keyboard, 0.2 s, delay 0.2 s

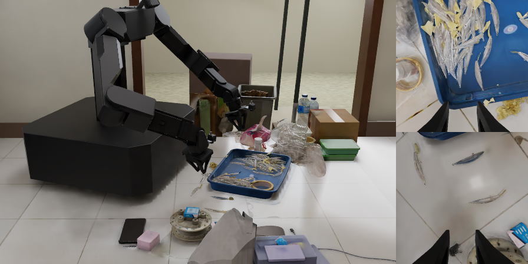R 12 712 1534, 16 95 25, 78 4 -63, 26. L 203 699 1976, 31 94 -14, -56 6 -83, 28. Camera 876, 0 34 94, 100 0 0

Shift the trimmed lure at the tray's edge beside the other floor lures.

R> a4 f28 w39 k2 q4 j1 L> z2
